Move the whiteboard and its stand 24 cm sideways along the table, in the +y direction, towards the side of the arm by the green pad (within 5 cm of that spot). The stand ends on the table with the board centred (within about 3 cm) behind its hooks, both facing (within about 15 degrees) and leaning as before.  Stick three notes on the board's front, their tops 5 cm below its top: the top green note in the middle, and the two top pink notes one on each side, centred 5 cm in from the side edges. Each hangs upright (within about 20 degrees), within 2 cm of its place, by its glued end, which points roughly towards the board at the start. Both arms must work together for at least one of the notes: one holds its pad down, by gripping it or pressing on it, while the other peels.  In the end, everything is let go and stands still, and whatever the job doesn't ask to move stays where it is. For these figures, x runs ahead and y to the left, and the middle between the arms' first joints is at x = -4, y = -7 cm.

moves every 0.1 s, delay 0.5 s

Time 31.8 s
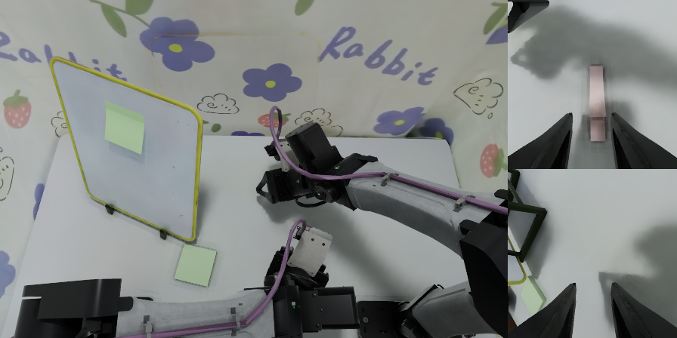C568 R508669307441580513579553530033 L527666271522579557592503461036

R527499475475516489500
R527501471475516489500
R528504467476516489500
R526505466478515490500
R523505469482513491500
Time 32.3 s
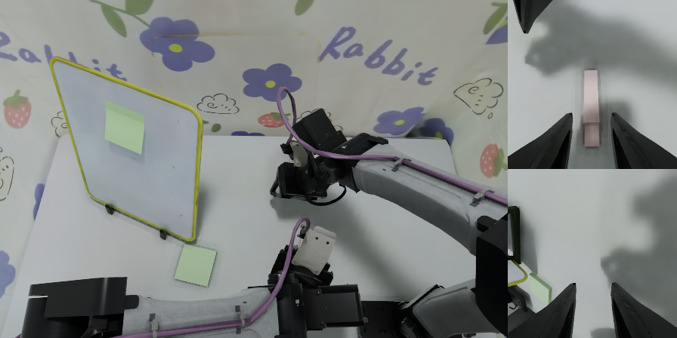C568 R516668304452588502588548505033 L529666272523579558592502461036

R521504469485511492500
R518501473488509493500
R516500477490507494500
R515500480492506494500
R513501482493505495500
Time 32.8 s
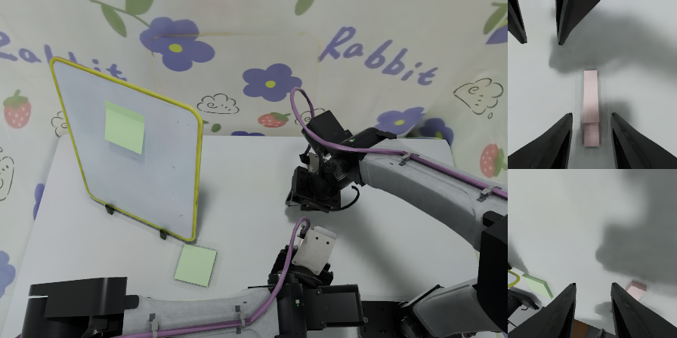C568 R526671295462592488591534476033 L529666272523579558592502461036

R513500483493505495500
R512499484494504495500
R512499485494504495500
R512500484494504495500
R511499486494503495500
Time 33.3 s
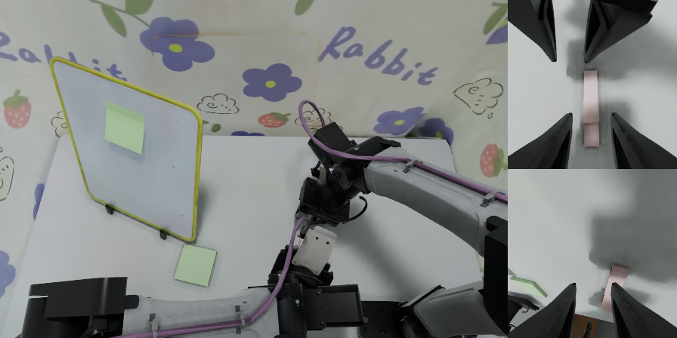C568 R530673289465592482590527467033 L529666272523579558592502461036

R510498488495503496500
R509497490496502496500
R508497491496502496500
R507497491496501496500
R507497491497501496500
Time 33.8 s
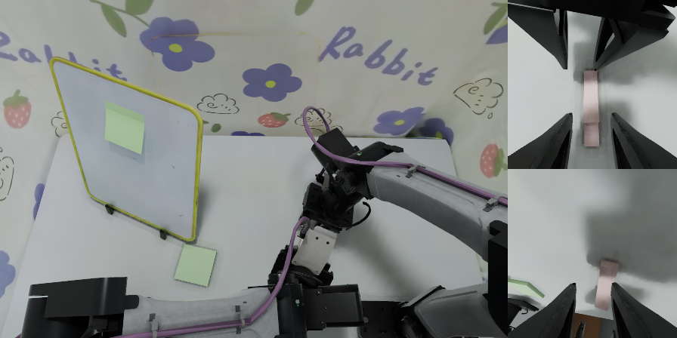C568 R532674286467592481589524463033 L529666272523579558592502461036

R507497492497501497500
R505498495
R504500496
R503501498
hold
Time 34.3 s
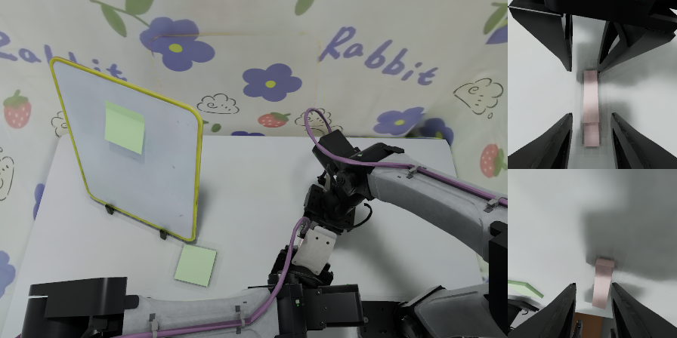C568 R533673285468592479589523461033 L529666272523579558592502461036

hold
hold
hold
R498508501 L500507502
R498513502500498500500 L501512504500499500500
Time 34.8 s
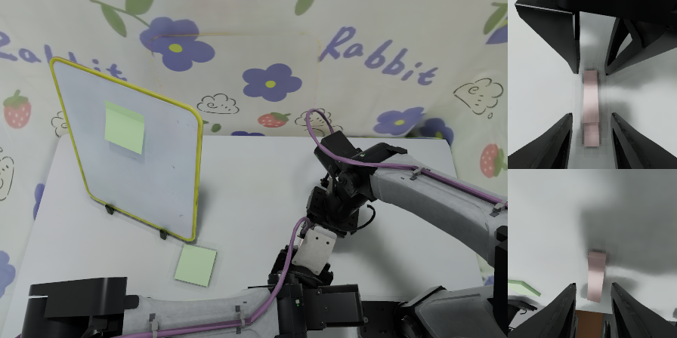C568 R534673284469593478589520460033 L529666272523579558592502461036

R497513502 L501513504
R497515503 L499515503
R497515503 L499515501
R497516503 L498515500
R497512503 L496514500
R497511503 L495515500
R497511503 L495515500
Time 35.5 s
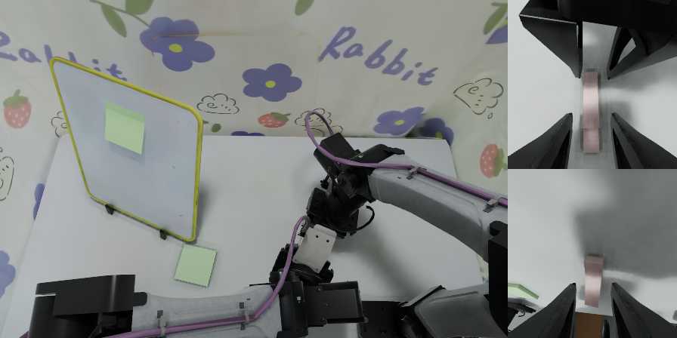C568 R534675284470593477590519460033 L529668273522578558592502462036

R498514502 L495516500
R498514501 L494517499
R498511502 L494514499
R497507502 L495510499
R497505502501499501495 L495508499500500502495
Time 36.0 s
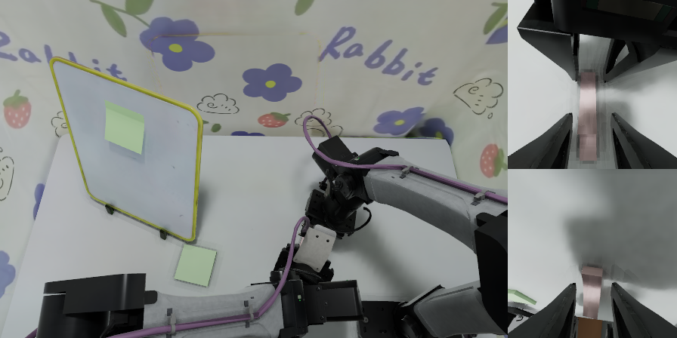C568 R534678284470593477589520460033 L530670273524578558592500462036

R497505502501499501495 L495507499500500502495
R498505502501499501495 L495507499500500502495
R497505502501499501495 L495507499500500502495
R497505502501499501495 L495507499500500502495
R498504502501499500495 L496505499500500501495
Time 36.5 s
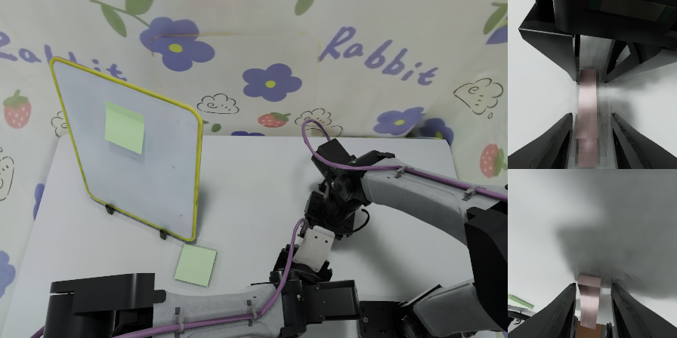C568 R534680284470593477590519460031 L530673273523578558592501462034

R499504502500499500495 L497503499500500501495
R499504502500499500495 L499500500500500500495
R499504501500499500495 L501499500500500499495
R499504502501499500495 L501499500500500500495
R499504502501499500495 L500499500500500500495
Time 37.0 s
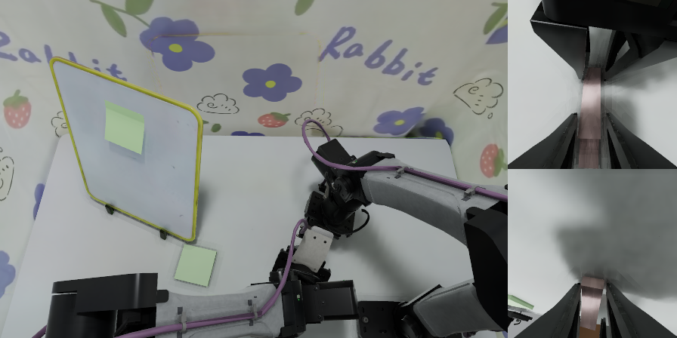C568 R534681284470593477589519460022 L529675273522579558592502462025

R499504502501499500509 L500499500501500500495
R499504501 L500499500501500500495
R499504501 L499499500501500500509
R499504501
R499504502
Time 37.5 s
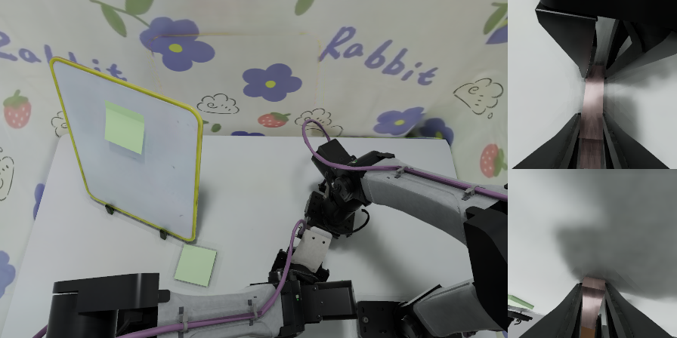C568 R534681284470593477589519460020 L529675273522579558592502462019

R499504502
R499504501
R499504502
R499504502
R499504502
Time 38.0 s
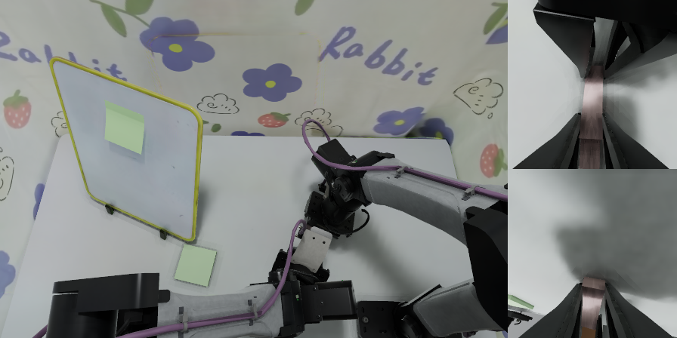C568 R534681284470592477589519460020 L529675273522578558592502462019

R499504502
R499504502
R499504501
R499504502
R499504502
R499504502 L500495502
R499504501 L501490504
R499504502 L503484505
R499504501 L503479506
R500503501 L504472505
R500504501 L504468504
R501504501 L502466500
R501503500 L500466495
R503504500 L499468489
R504504501501499497500 L498467487
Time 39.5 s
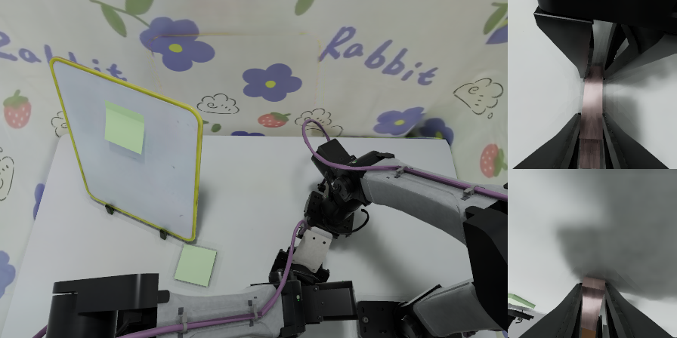C568 R533681284468592477589521460020 L529673273521578558592504462019

R506504501501500496500 L499472488
R506504501501500496500 L501476492
R506504501501500496500 L504483498499499496500
R506504501501500496500 L508487498498499495500
R506504501501500496514 L510487499498499494500
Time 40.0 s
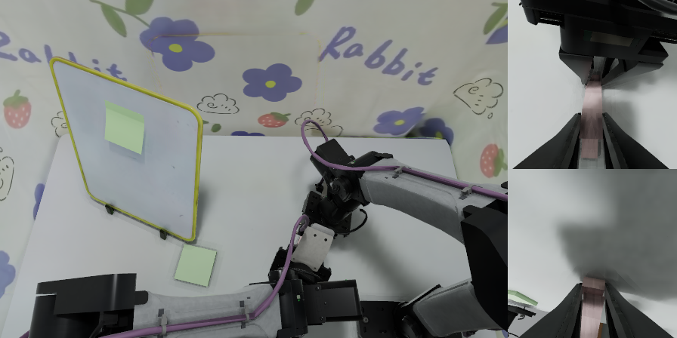C568 R532681284466591477589523460020 L527667272520579558592504462019

R506503501501500496514 L511487498498500494500
R510496502501499496508 L511487499498500494500
R516490504500500494500 L508490499499500495500
R521482504500499494500 L505495498499500497500
R524475504500500494500 L503500498
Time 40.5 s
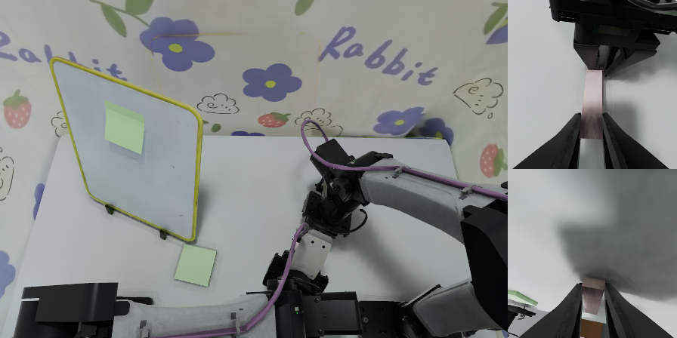C568 R532680284465591477588524460025 L525664270518579559592508462019

R524470501 L494491505499503498500
R522466498 L488479511500507495500
R517467497 L486475514501508494500
R519463506 L483469519503510493500
R522459516 L484469520505512492500
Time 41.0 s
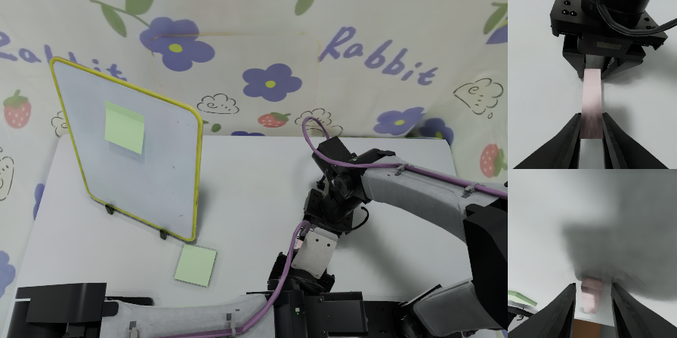C568 R536680286470593478590520461033 L528660270522577559593502462019

R527453525500499503500 L478470521506515493500
R530453524499498503500 L478465521507516492500
R520466507496497502500 L481465519508516492500
R510478493494497502500 L483468516509517493500
R501485485494497502500 L489479511508515496500
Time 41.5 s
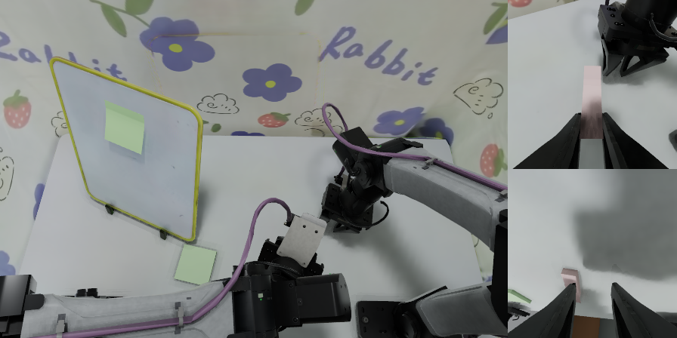C568 R544673289472593479590518460033 L521648276534574558590493456019

R498487488495499502500 L488482511508515497500
R498487491497500502500 L488480511508515496500
R497487493497500502500 L488483510507513496500
R497488495498500502500 L487477510508513494500
R497489497 L487476510509514493500
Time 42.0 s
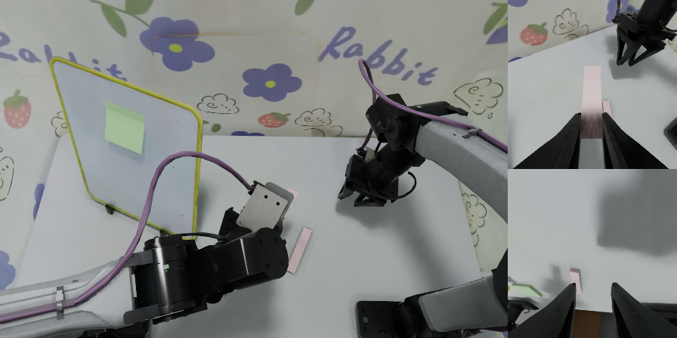C568 R553664298471594480590520461033 L510632284551563559582486444019

R497492498 L489481508509512494500
R497494499 L488479508510512493500
R498495500 L488476508511512492500
R498497502 L489480509510511493500
R499498502 L488477509512510491500
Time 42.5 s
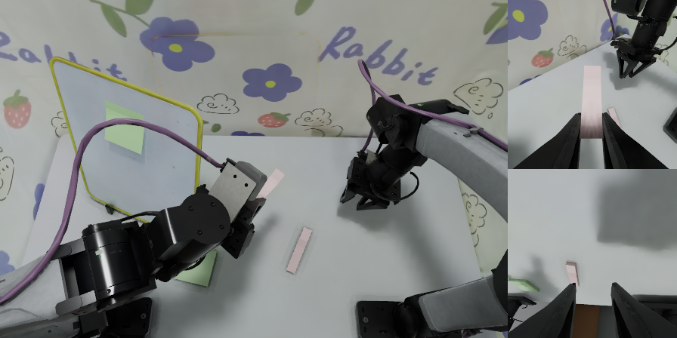C568 R553662296471593477590518461033 L501622290561554557574485435019

L487476508513510489500
L488480508512509490500
L486477509514508489500
L484475510516507488500
L486480509515506489500
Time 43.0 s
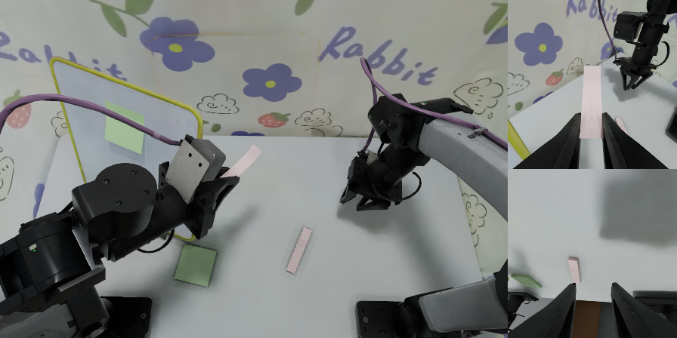C568 R552661296470592477590520461033 L492611295570541559569485429019

L482480509517505489500
L479481509519504489500
L480484509517503490500
L478486507518502491500
L476487507519501491500
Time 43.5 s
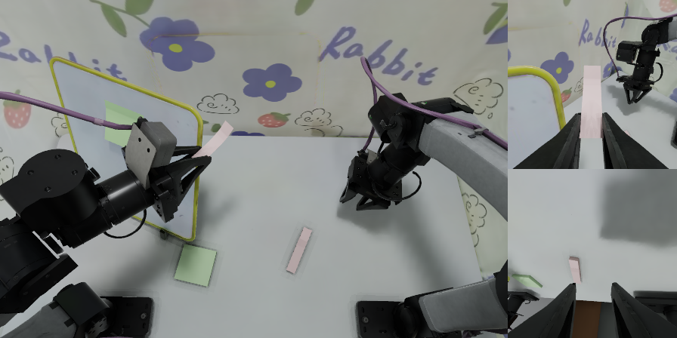C568 R552661296470592477590520461033 L480604301573524564567486428019

L476491506517500493500
L475495505516499495500
L472495503516499495500
L475499502514498497500
L474503502512497498500
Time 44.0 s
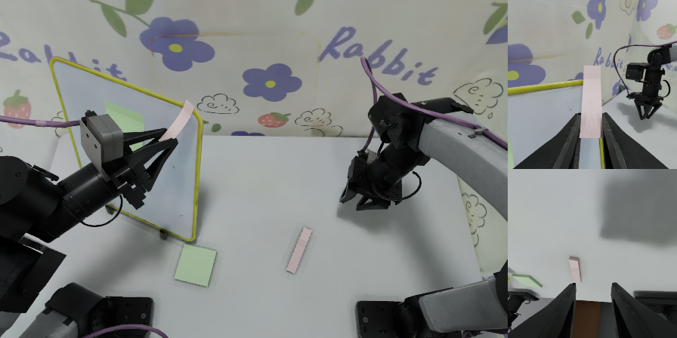C568 R552661296470592477590520461033 L469601305572506569569489429019

L473504500512497500500
L474505501510497500500
L472508501507496501500
L472510501506495502500
L475512502504495503500
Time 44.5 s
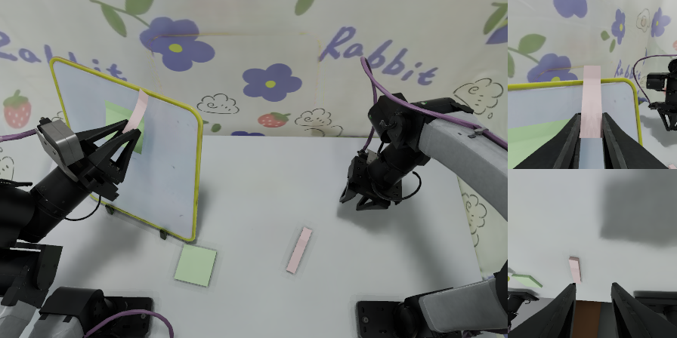C568 R552661296470592477590520461033 L454602309564491576576494435019

L474515502501495503500
L471516503500495504500
L473516503500495504500
L476517502498496503500
L480516501498497503500
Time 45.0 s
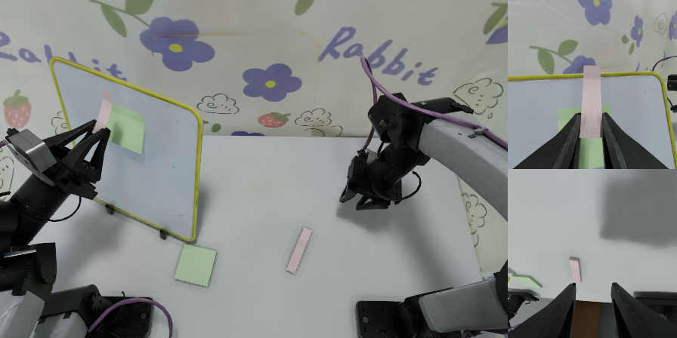C568 R552661296469593478590520461033 L440606310553486584584498446019

L480513500499497504500
L484513500499497504500
L489511500499499504500
L494511502500500503500
L496512505499500503500
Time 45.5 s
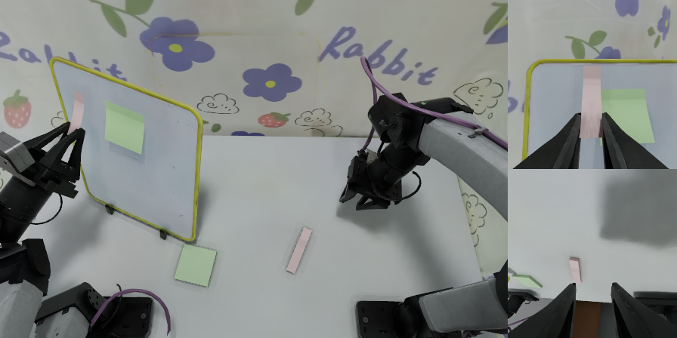C568 R552661296469593478590520461033 L429610312544489589589497455019

L497512506
L497510506501499503500
L497508506501499503500
L497507506501499503500
L497506505502499503500
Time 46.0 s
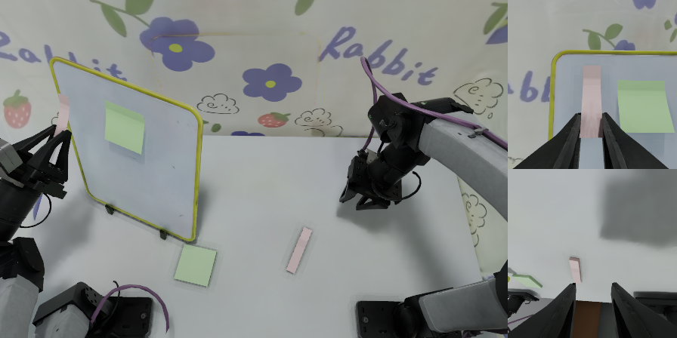C568 R552661296469593478590520461033 L422613313540492592592497460019

L499504503502499504500
L500502501503500504500
L501501500503500504500
L501502500502501503500
L501502500502501503500
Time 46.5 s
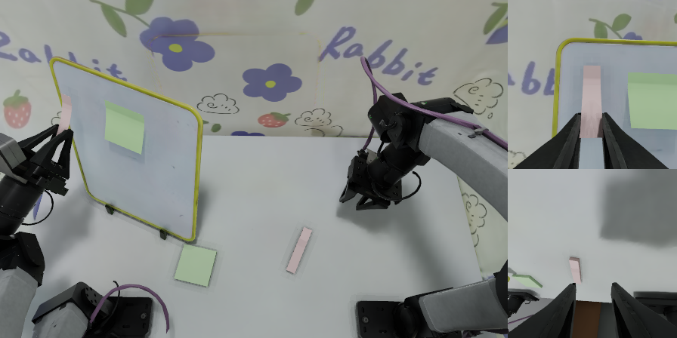C568 R552661296469593478590520461033 L420616315538495592592495461019

L501502500
L502503500
L502502499
L501502500
hold
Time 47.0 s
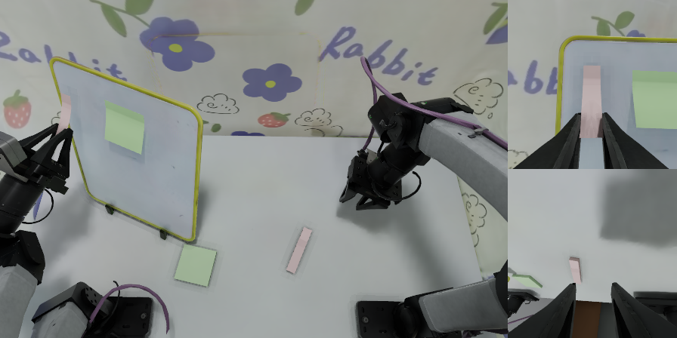C568 R552661296469593478590520461033 L420616316538494592592497462019

hold
hold
hold
hold
L503503504502500499500
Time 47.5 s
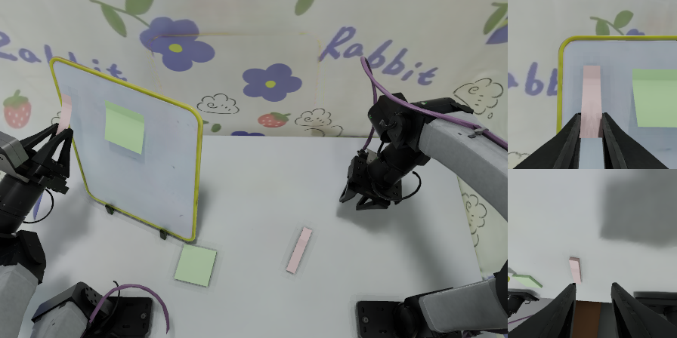C568 R552661296469593478590520461033 L420616316538494592593499462019

L505505509505501498500
L506506512506501498500
L502503514507499498500
L501496512507497499500
L501490511508497501500
L500490508506497501500
L497492505505497500500
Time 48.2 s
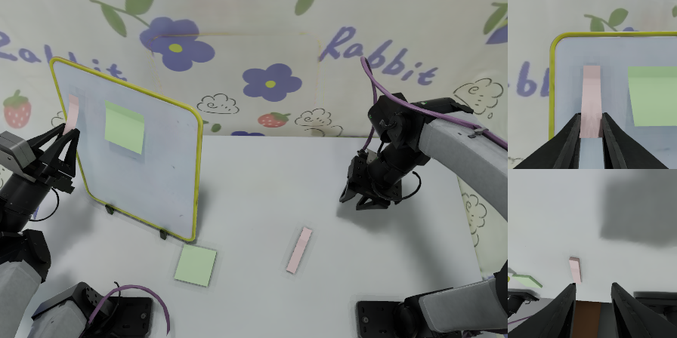C568 R552661296469593478590520461033 L422619317541493591591499459019

L496492503504497500500
L496493502503497500500
L497494502502498499500
L497495502
L497496501501498499514
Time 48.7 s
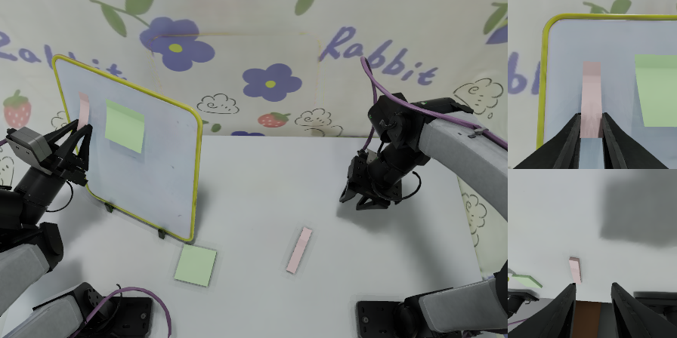C568 R552661296470593478590520461033 L424622321541490590591499458019

L498497501500499499512
L495495494500499499506
L493491485
L493487482
L495490482497502500500
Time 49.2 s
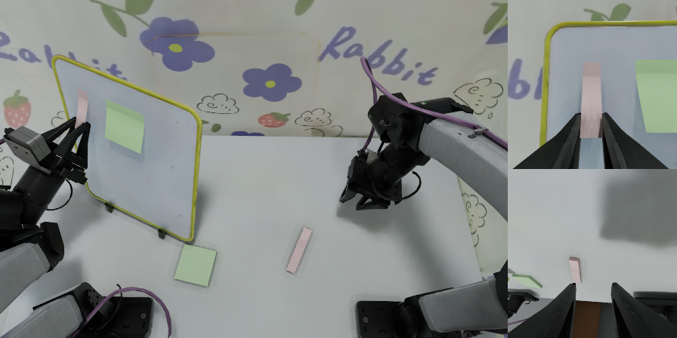C568 R552661296470593478590520461033 L424621322540487591592500460025

L504494495492504499500
L509493507489506498500
L515489515488506499500
L519490517487506500500
L517498515487504500500
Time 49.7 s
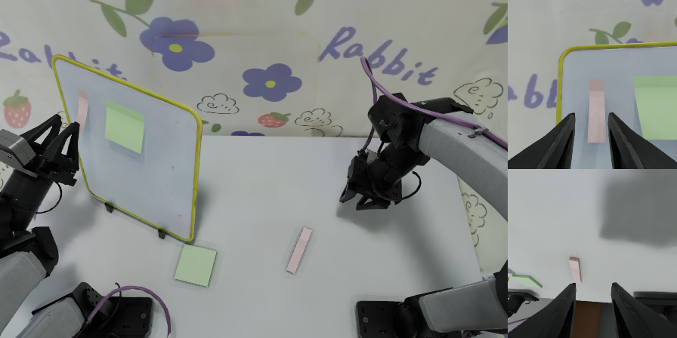C568 R552661296470593478590520461033 L421614317537483591593504463031

L513503514487503500500
L508511514490501500500
L506513514492500501500
L504513513495499501500
L503508513
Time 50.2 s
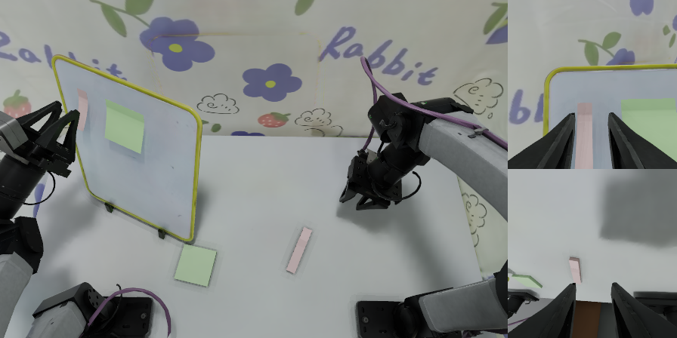C568 R552661296470593478590520461033 L427606321545490589589500455031

L501501509
L500497506
L499497503
L499497502
L494492492
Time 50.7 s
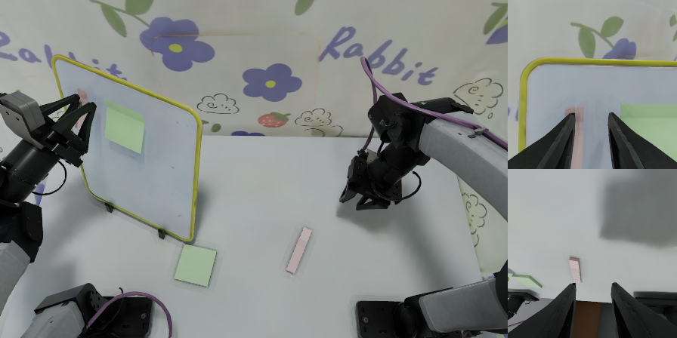C568 R552661296470593478590520461033 L430610326546498589589494454031

L490486482
L487481472
L488480467
L509485476496503503500
L529491486492503504500
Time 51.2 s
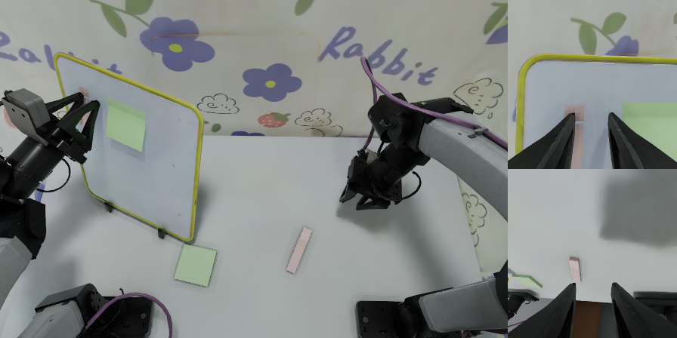C568 R552661296470593478590520461033 L431611327546499589589494454031

L542497489487502506500
L540503489484498508500
L532513485479495510500
L527521482476493511500
L512524487480492509500
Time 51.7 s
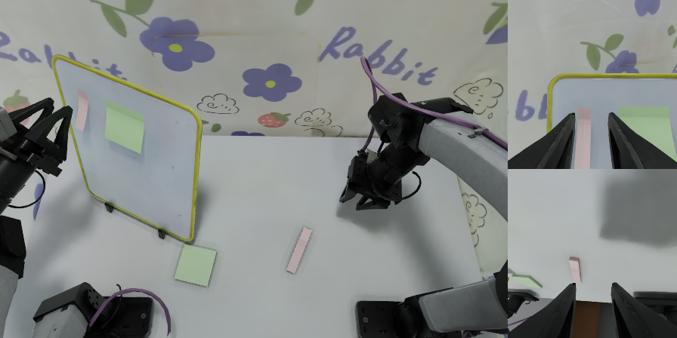C568 R552661296470593478590520461033 L428602318543497590590499457031

L510529485478492510500
L511529481476492510500
L521525475474494511500
L521525474474493511500
L517530477473490513500
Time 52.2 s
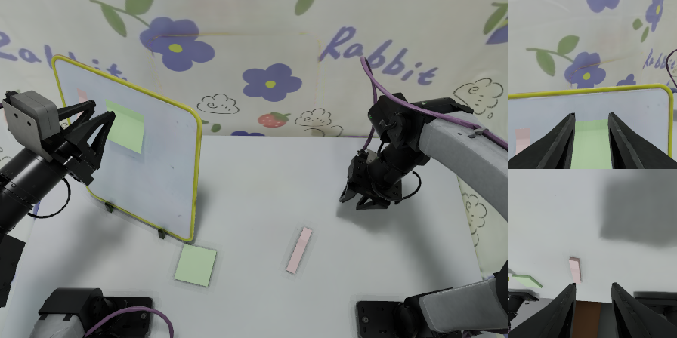C568 R552661296470593478590520461033 L450597311549515586587501450031

L516534478474489514500
L506527484480489511500
L506524485484488511500
L509523484486489511500
L513515484489492508500
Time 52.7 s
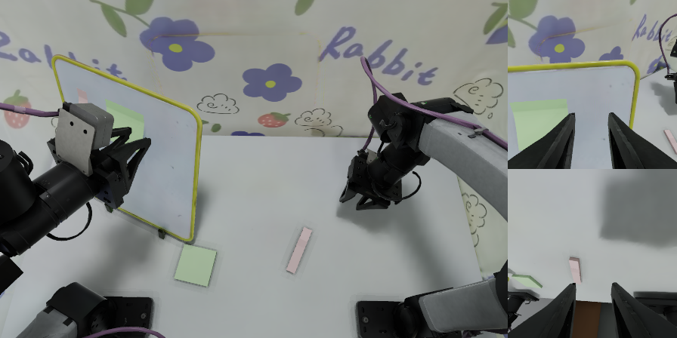C568 R552661296470593478590520461033 L461602304546540580587499451031

L514517485490492507500
L514521485490491508500
L514517485492493507500
L516519485492494506500
L515521485491494506500
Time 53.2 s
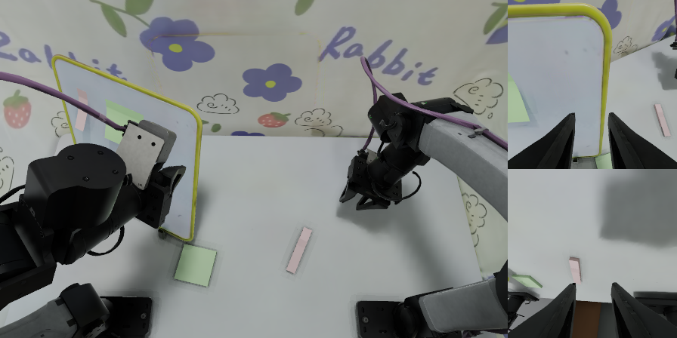C568 R552661296470593478590520461033 L474612296534565568589501454031

L512518487492494505500
L515522485492496505500
L514525484491496505500
L512523486492497505500
L514526486490497505500
